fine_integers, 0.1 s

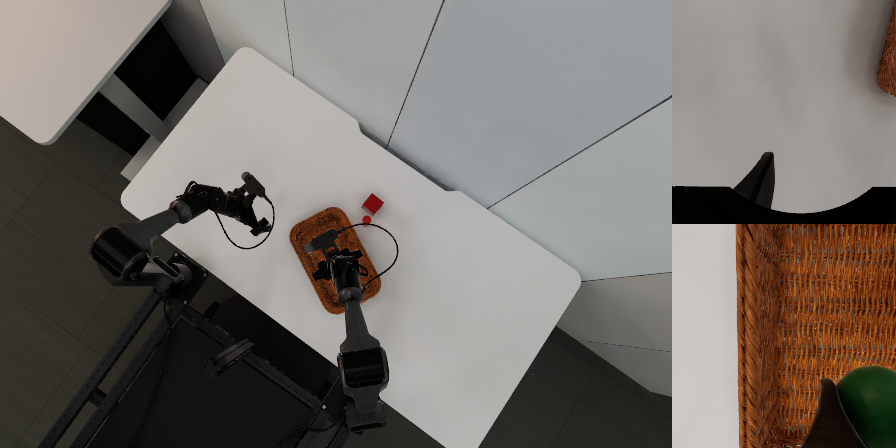R 281 -38 117, 7 14 -99, 88 -48 0, 44. L 270 221 128, 17 -34 -93, -23 -93 30, 100. Camera 213 -84 1403, 12 8 -99, 55 -83 0
28116,-3765,11742,-26209,-15604,-2028,4435,26971,22098,12788,27853,-2862,2982,9980

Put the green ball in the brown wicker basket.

28357,-6157,11768,-26222,-15593,-1916,3738,29174,19414,12577,26959,-3657,2226,9980
